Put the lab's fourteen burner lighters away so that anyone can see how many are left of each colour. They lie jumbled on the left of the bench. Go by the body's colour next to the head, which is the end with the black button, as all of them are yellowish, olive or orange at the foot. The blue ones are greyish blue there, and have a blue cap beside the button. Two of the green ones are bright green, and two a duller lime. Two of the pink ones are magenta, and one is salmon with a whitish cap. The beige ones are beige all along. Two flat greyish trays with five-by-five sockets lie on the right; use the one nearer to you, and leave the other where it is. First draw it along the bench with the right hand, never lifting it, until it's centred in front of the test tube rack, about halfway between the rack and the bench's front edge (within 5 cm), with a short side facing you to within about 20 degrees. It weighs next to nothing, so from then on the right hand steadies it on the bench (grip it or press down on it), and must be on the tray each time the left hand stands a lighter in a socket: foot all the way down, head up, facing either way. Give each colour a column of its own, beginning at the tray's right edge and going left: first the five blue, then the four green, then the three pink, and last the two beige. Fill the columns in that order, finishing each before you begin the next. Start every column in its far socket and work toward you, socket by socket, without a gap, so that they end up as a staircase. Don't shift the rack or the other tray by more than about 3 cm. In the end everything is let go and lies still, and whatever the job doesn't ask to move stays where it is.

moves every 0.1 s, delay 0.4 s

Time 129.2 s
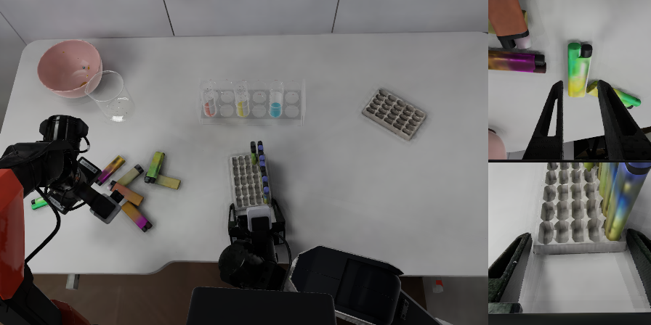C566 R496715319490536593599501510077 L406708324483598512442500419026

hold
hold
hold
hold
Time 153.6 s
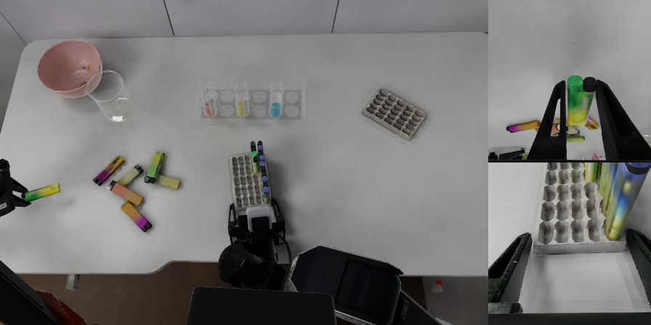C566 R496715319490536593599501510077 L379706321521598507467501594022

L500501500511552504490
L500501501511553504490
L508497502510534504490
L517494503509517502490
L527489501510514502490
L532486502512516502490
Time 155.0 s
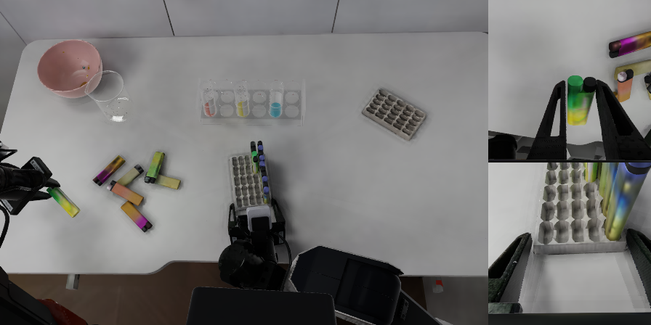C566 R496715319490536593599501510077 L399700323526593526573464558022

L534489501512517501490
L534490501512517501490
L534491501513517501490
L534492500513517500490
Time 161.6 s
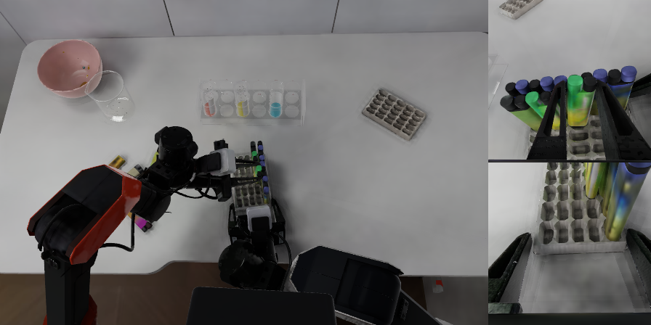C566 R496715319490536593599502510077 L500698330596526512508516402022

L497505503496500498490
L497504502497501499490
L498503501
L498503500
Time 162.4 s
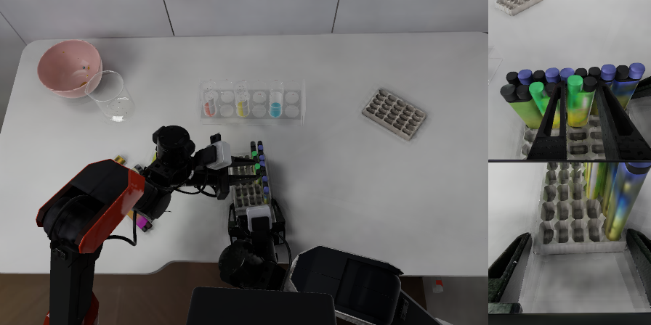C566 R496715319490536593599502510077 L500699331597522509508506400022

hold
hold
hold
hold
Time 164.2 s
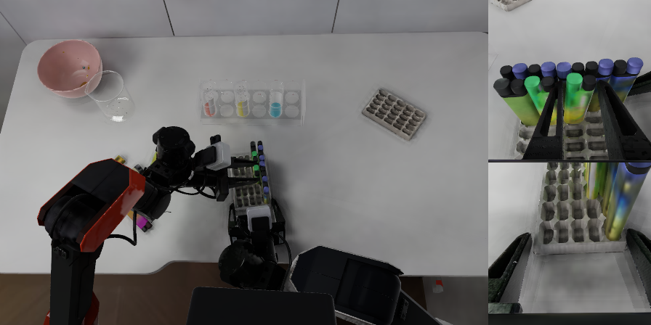C566 R496715319490536593599502510077 L499700331597523508507504400026

L482488498
L479488498507500505500
L479489498514501509500
L480488497515503511500
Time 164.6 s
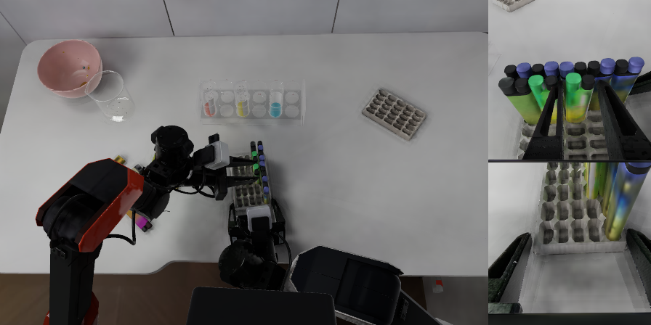C566 R496715319490536593599502510077 L497699331597523508507504400026

L481488497515503511500
L481489497515504511500
L481491496515505512500
L481493497514505512500
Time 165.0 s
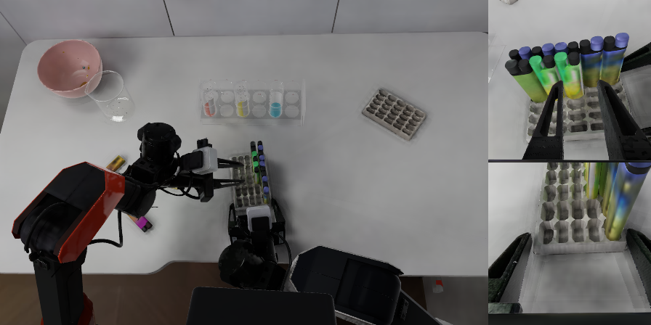C566 R496715319490536593599502510077 L490699329594533508502518402026

L481495497513506512500
L480497498512507513500
L480498498511508513500
L480498499511509513500
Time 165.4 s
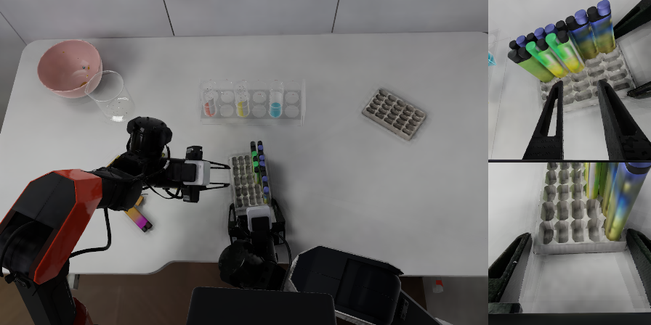C566 R496715319490536593599502510077 L483698327588547509489538408026

L480499499510509513500
L479500500509509513500
L479501500508509513500
L479501502508510513500
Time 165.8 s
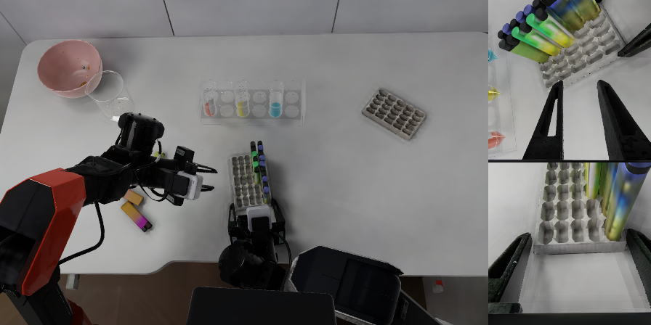C566 R496715319490536593599502510077 L475699326579561507469549419026

L479501502507511514500
L479502503506511514500
L479503503505511514500
L479505504505511514500
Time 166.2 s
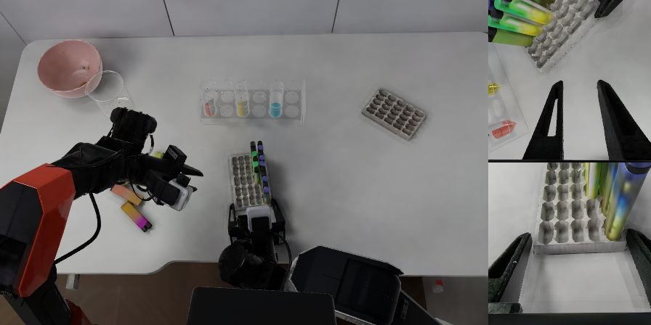C566 R496715319490536593599502510077 L467700326567574505448552432026

L480504504504511514500
L480504504503511514500
L481504505503512514500
L482505505503512514500
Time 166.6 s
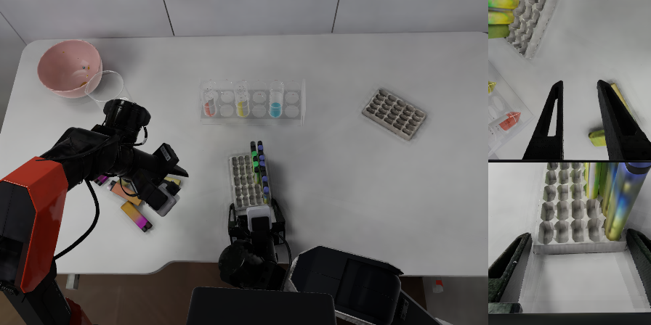C566 R496715319490536593599502510077 L458700327551586504428546449026

L482505505503512514500
L484505505502513514500
L485505505501513514500
L487507505501513514500
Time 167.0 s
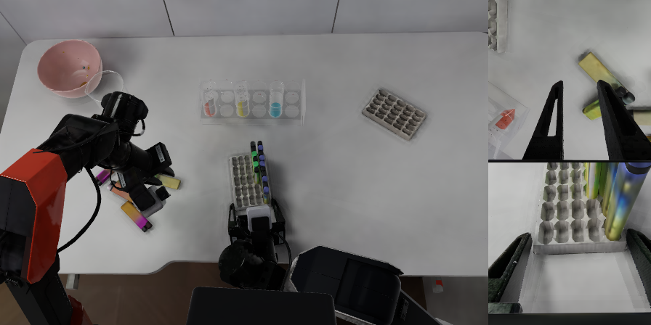C566 R496715319490536593599502510077 L451701329534594503412532466026

L490508504500513514500
L496506501499508509500
L499506500499508508500
L498507501500511510500
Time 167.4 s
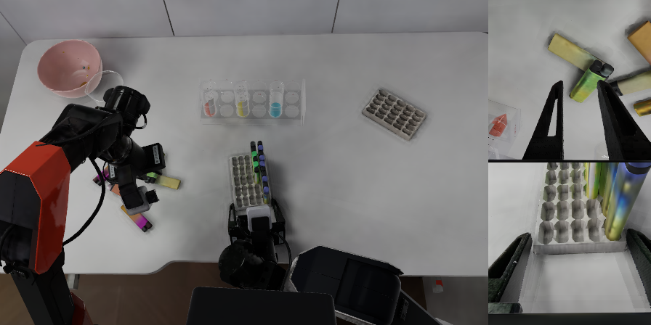C566 R496715319490536593599502510077 L443702332514599503402514484026

L499506501499510508500
L502508499499505504500
L502509499
L502510498
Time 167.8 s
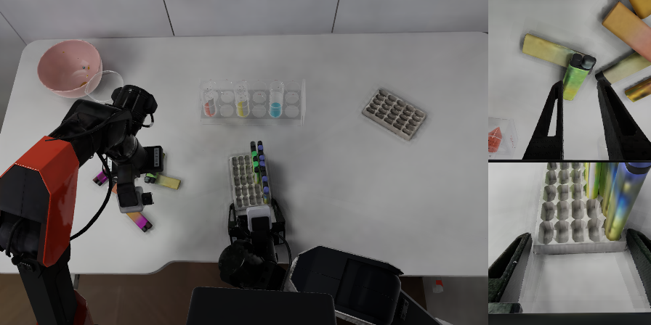C566 R496715319490536593599502510077 L440704333500600503400500496026

L501506498
L501504498
L501502498
L501502498
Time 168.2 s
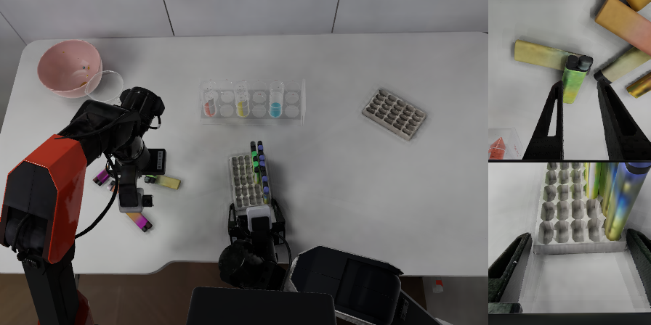C566 R496715319490536593599502510077 L440706333497600504400497500026

L501501498
L501501498
L501501499
hold
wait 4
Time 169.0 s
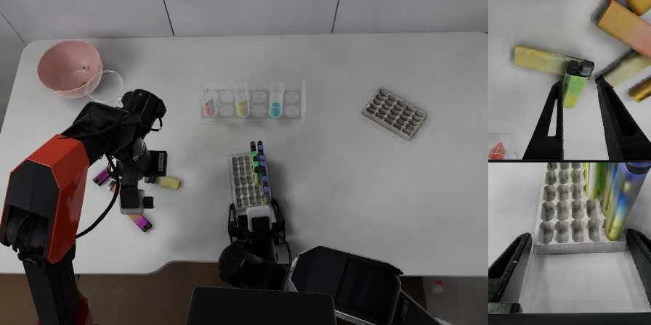C566 R496715319490536593599502510077 L441707333497600503400497501026

hold
L500505502498501500506
L500510503497501500506
L499514503
L499515502
L499513500
L499511499
L499507499
L500504500
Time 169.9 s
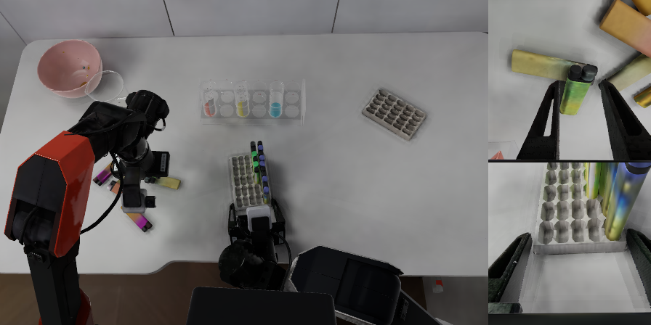C566 R496715319490536593599502510077 L441711334496600501400496502031

L500502500500500500469
L500501500500500500469
L499500500500500499478
L499501500499500499478
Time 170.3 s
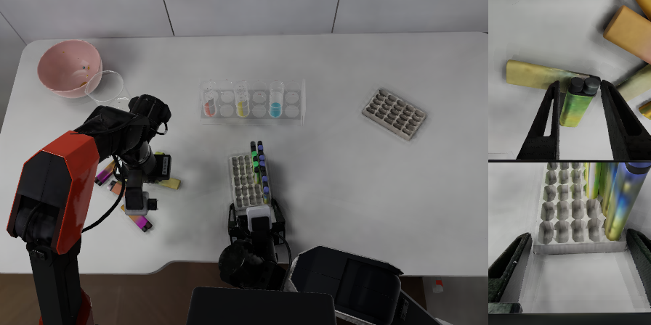C566 R496715319490536593599502510077 L441714333496600500400496502031

L499501500500500500478
L500498500
L500495500
L500488500
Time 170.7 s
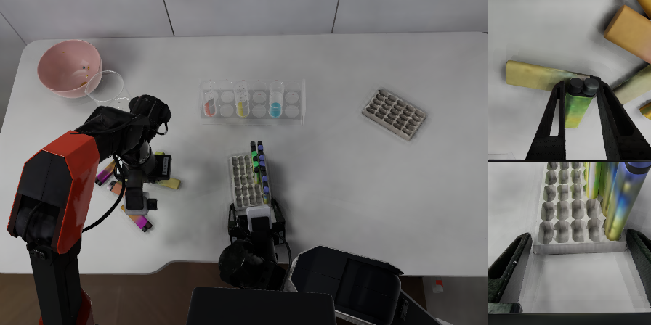C566 R496715319490536593599502510077 L441714333496600501400496503023

L500482500
L500473502
L500467502
L501476503
L501488503
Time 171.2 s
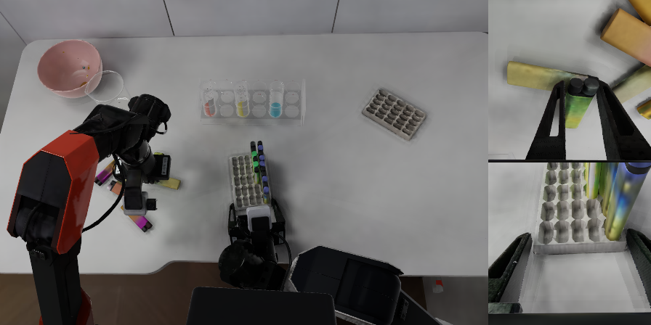C566 R496715319490536593599502510077 L441712333496600499400496503023

L500495501
L500497501
L500498501
L500498501
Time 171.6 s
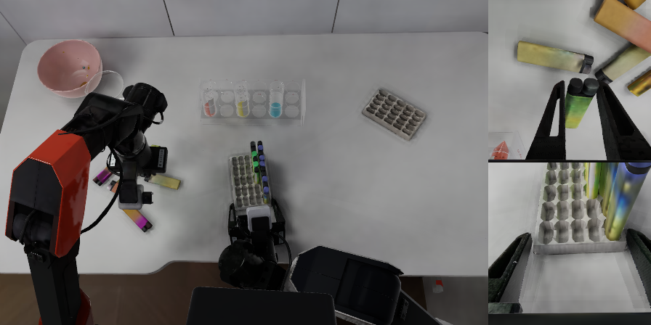C566 R496715319490536593599502510077 L441704333496600499400496503023

L500498501
hold
hold
hold
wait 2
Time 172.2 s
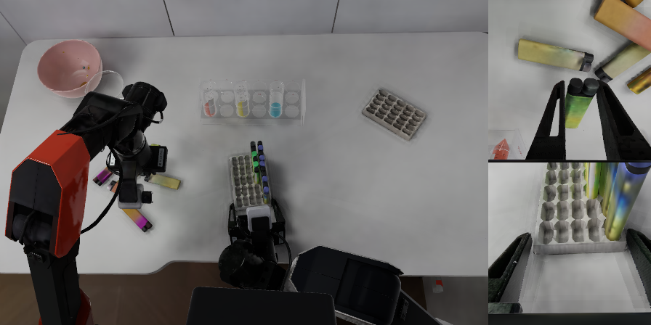C566 R496715319490536593599502510077 L441704333496600500400496503023

hold
L503499499501492496490
L506499498502485492490
L508498496502483491490
L509496495502483491490
L512495495502484490490
L515495494502484490490
L517494493501484490490
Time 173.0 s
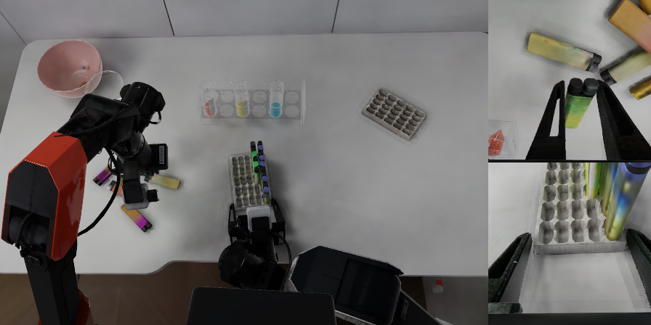C566 R496715319490536593599502510077 L444703333506600502402506483023

L519494492501485489490
L521494492501486488490
L521493491501486488490
L522492491500486488490
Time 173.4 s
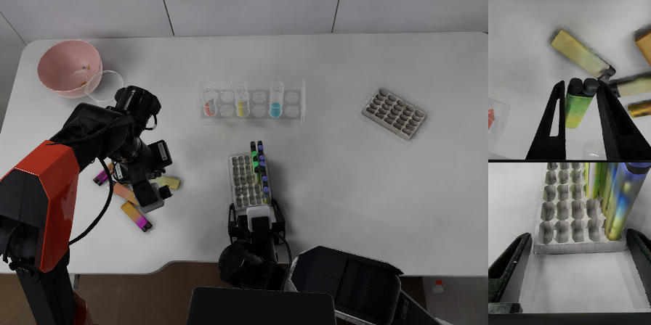C566 R496715319490536593599502510077 L448702331517598505410518461023

L523492490500487488490
L524493491499487487490
L524493490499488486490
L524493491498488486490
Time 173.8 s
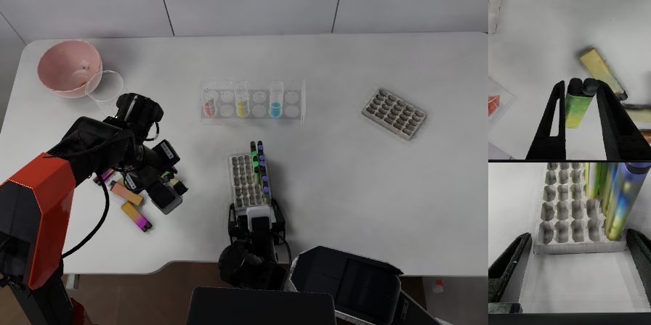C566 R496715319490536593599502510077 L456700329531594511426531441023

L524493491497489486490
L524493492497490486490
L524494492496490485490
L524494492496490485490
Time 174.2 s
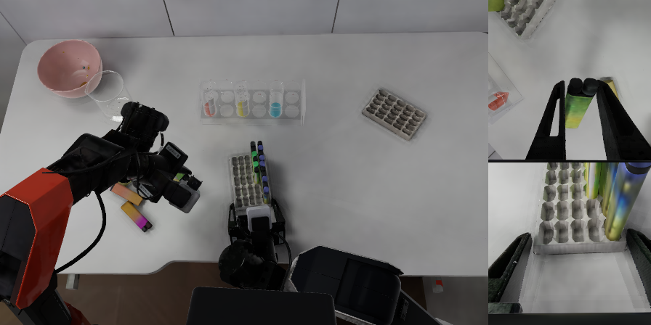C566 R496715319490536593599502510077 L464698326545588516447541426023

L523495492495491485490
L523495492494492484490
L522496493493493484490
L522497494493493485490
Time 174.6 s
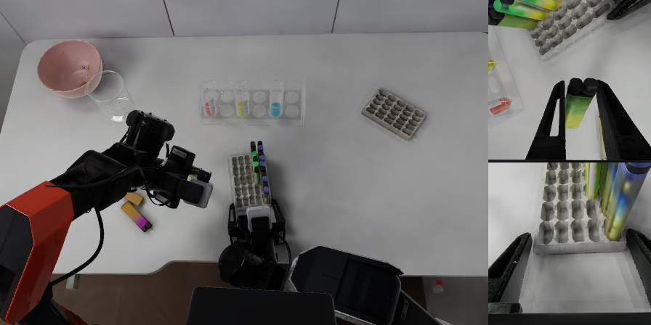C566 R496715319490536593599502510077 L473695325559578521470545416023

L521499494492494485490
L521500494491495485490
L520503496490495485490
L520506497489496485490
